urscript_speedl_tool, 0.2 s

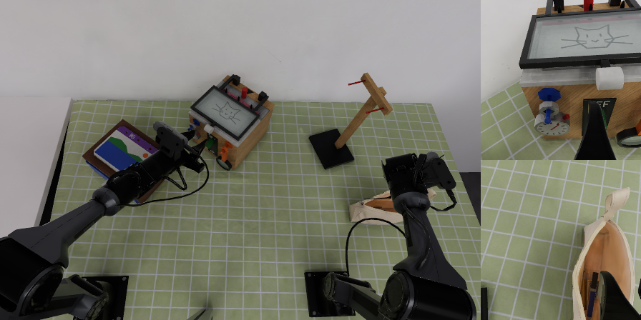R 490 672 247, 58 81 10, 17 0 -98, 23. L -65 655 380, 57 32 76, 80 0 -60, 37. Camera 851, 7 90 44, 100 -7 0

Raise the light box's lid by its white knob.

speedl(in_tool([0.000, 0.000, 0.000, 0.00, 0.00, 0.00]), a=5) # right
rq_move(195) # right
speedl(in_tool([0.000, -0.003, 0.012, 0.00, 0.00, 0.00]), a=5) # left
rq_move(163) # left
